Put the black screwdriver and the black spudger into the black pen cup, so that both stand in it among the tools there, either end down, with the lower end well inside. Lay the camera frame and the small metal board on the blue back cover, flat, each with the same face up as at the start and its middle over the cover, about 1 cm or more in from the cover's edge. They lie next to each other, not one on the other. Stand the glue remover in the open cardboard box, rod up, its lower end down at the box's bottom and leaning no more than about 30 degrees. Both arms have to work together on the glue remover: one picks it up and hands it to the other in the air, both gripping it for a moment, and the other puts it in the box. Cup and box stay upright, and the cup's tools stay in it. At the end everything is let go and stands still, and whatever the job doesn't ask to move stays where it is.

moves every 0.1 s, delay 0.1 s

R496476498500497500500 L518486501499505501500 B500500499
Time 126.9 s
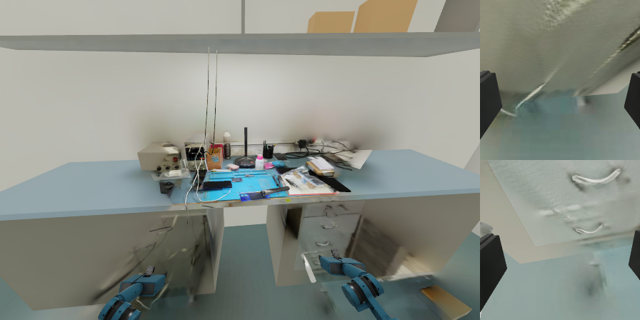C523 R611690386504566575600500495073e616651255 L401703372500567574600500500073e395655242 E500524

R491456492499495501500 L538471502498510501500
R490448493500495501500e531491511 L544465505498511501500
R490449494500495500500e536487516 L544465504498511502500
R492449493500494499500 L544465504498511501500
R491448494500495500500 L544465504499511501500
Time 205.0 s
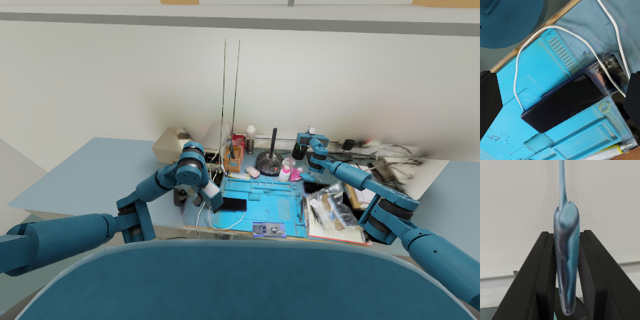C548 R602658444518542589598499481013e619616308 L470655329500600500428500570072e413625311 E500548

R500511498
R500513497
R499511497
R499510498
R499512498
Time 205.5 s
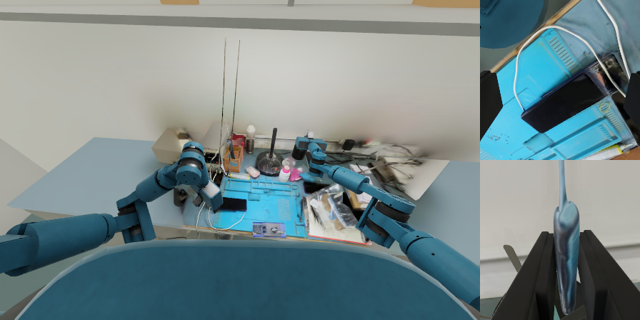C548 R601664443518542589598499481013e617618307 L470655329500600500428500570072e413625311 E500548

R499510498
R500509498
R500509498
R500505499500499500518
R500501500500499500518
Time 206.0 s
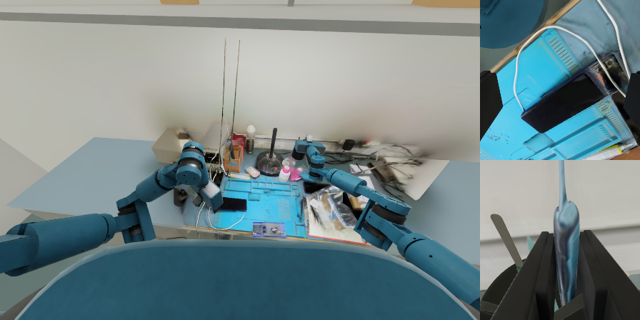C548 R601669443517542589598499481017e615620306 L470655329500600500428500570072e413625311 E500548

R501500500500500500509
hold
hold
hold
R498489488
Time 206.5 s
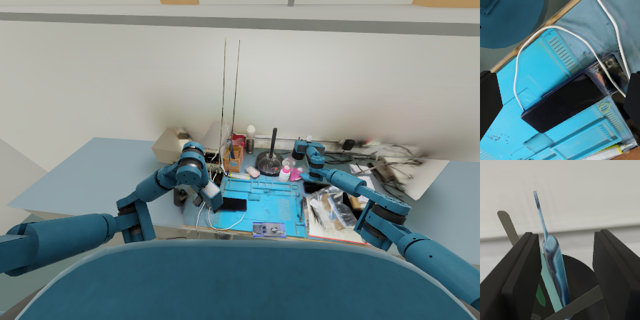C548 R600669443517542589598500482030e616620305 L470655329500600500428500570072e413625311 E500548

R495479477
R496467473
R496456471
R496452471e524500490
R495452471e518499493
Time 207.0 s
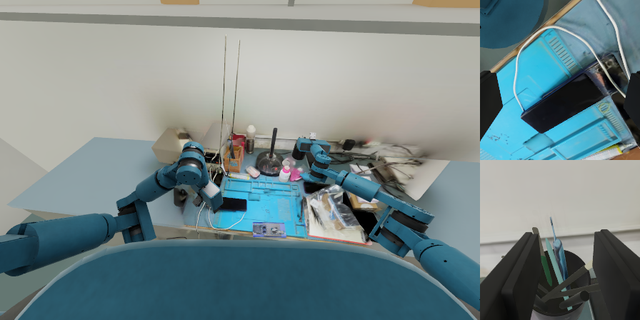C548 R598653430517541589598499482030e628621300 L470655329500600500428500570072e413625311 E500548

R496473484
R499494498
hold
hold
hold
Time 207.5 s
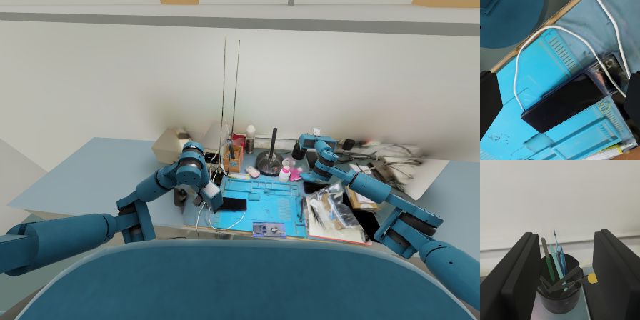C548 R597643424517541590598500482030e633621298 L470655329500600500428500570072e413625311 E500548

hold
R497503495499501501500e500500499
R486515481496501504500e500502497
R473530462492501507500e501505494
R464544442488502508500e501507492
R461554424485503508500e502508490
R463559407482503508500e503509488
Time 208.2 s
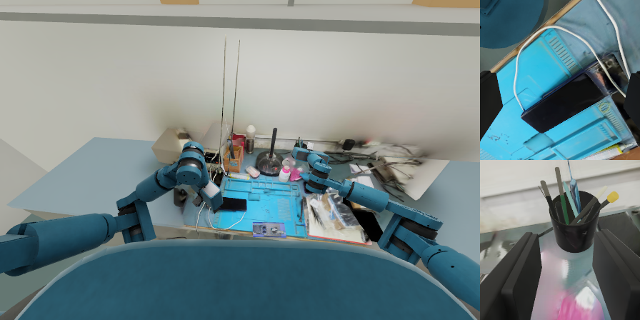C548 R584659404515556582597508477030e633623296 L470655329500600500428500570072e413625311 E500548

R471558396481503506500e504510487
R480553391480504503500e502510487
R491544396481503500500e501509488
R498531408484502498500e502507490
R503520429488502498500e501505492
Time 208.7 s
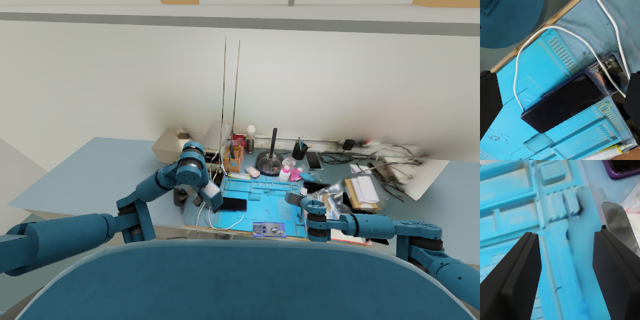C548 R572687348516582556594505467030e634628290 L470655329500600500428500570072e413625311 E500548

R502510459493500499500e501503495
R501503486e500501498
R500500498
hold
hold
